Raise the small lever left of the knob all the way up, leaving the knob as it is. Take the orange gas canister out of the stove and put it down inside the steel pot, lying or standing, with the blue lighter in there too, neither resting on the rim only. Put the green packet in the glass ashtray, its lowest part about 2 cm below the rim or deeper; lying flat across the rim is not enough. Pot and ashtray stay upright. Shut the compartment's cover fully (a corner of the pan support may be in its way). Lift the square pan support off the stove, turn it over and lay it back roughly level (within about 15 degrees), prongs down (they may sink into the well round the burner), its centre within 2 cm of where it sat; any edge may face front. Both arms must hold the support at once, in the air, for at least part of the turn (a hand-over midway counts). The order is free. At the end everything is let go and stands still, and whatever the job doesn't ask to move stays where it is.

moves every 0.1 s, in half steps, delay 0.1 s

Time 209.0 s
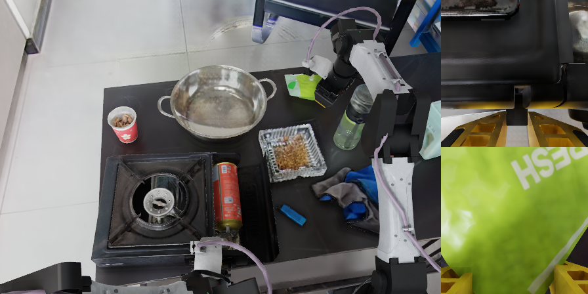C556 R578697426499597523565483574046 L493701303498581558600499505014

R500458502508500501500
R500464502508500501500
R500466502508500501500
R500464502508500501500
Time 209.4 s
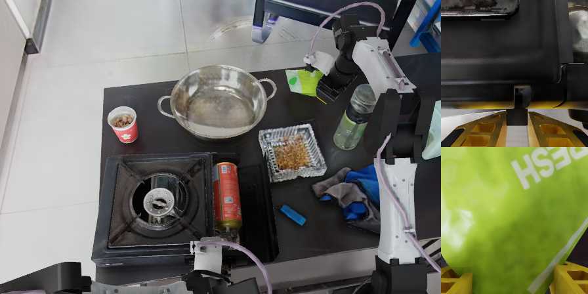C556 R578693426499597526565481574046 L493701303498581558600499505014

R500464504508500501500
R500468504508500501500
R500474504506500501500
R500478504506500501500
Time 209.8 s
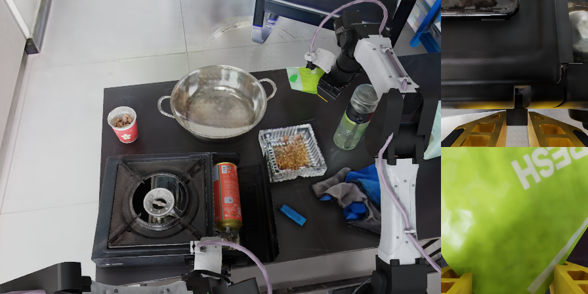C556 R578691426499596527565480573046 L493701303498581558600499505014

R498480504
R498482502
R500482502
R500484502
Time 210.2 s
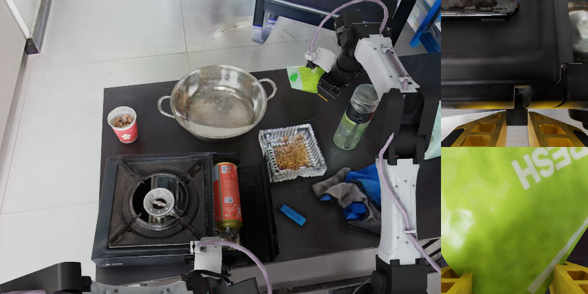C556 R578690427499596529565479573046 L493701303498581558600499505014

R500490502
hold
hold
hold
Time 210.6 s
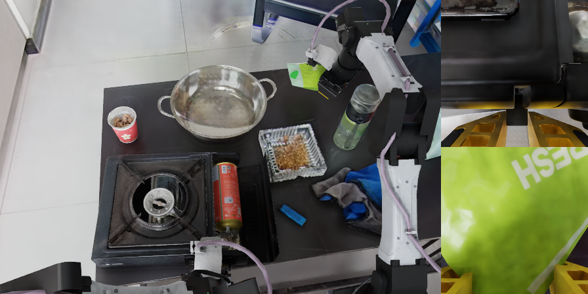C556 R578688427498595530565478573046 L493701303498581558600499505014

hold
R481478494508502501500 L504494504
R465454490517504504500 L509488505
R452430481521504506500 L515486504
R443418474523506505500 L517482506
R442426464521508506500 L519478508
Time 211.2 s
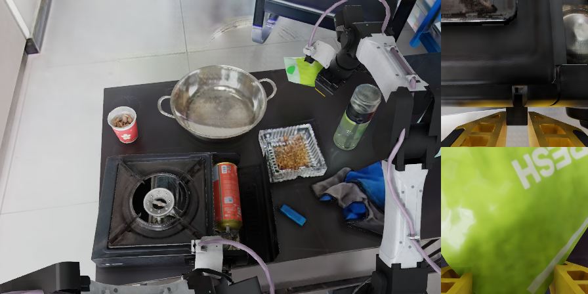C556 R571679426496591541565471571046 L493700303496582557600501505014

R456452467513510505500 L519478510
R463468458507512505500 L519474510505500495500
R464476450506514503500 L519470510505500493500
R477486460504514502500 L519472510505500493500
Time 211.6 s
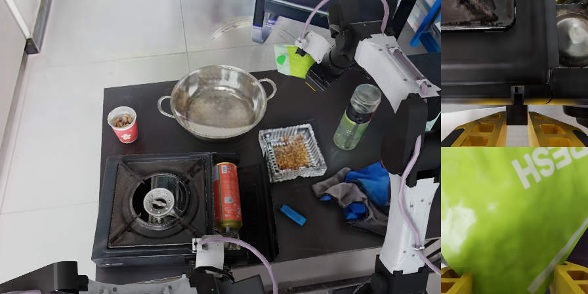C556 R564671420493588548566469568046 L493698303494583556600503506014

R475484457504512502500 L519466510507500493500
R474488449502512502500 L519460512507502491500
R472496433498512502500 L520456514507502491500
R468494431498512504500 L520452514509502489500
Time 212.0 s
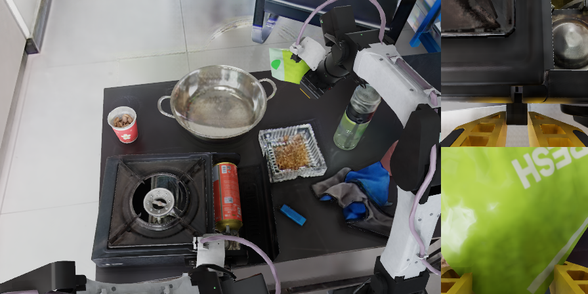C556 R558668409492587550569469566046 L493696303493583555600504506014

R472496431496512504500 L520450514509502489500
R474502431496514502500 L520448516509502491500
R478512430494514501500 L520448516509502491500
R482518430492514499500 L520448514509502489500
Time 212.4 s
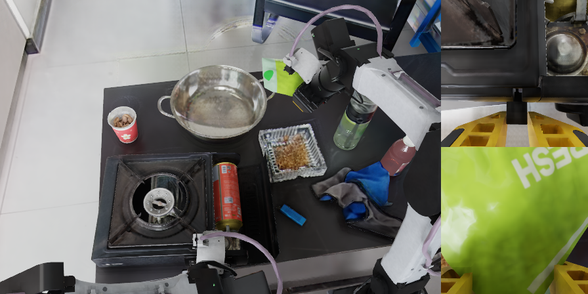C556 R552666396490587548570472565045 L493693303492583555600505506014

R492530432486514498500 L520454514509502489500
R500542434481514496500 L520462514509502489500
R513558438475514491500 L519468512509502489500
R520568443473514489500 L519468512509502489500
